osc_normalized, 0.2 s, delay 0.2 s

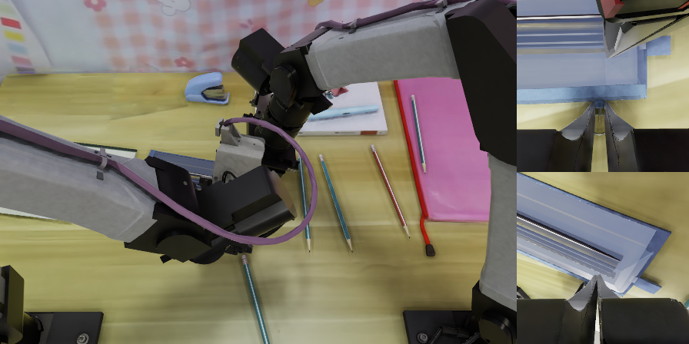R 223 3 26, -6 35 -93, -1 -93 -35, 0. L 165 29 18, 67 -17 -73, -24 -97 0, 9. Camera -141 -5 590, 58 0 -82, 0 -100 0

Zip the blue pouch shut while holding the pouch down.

[0.000, 0.000, 0.000, 0.000, 0.000, 0.000, 1.00, -0.023, -0.105, 0.006, -0.010, 0.011, -0.003, 1.00]
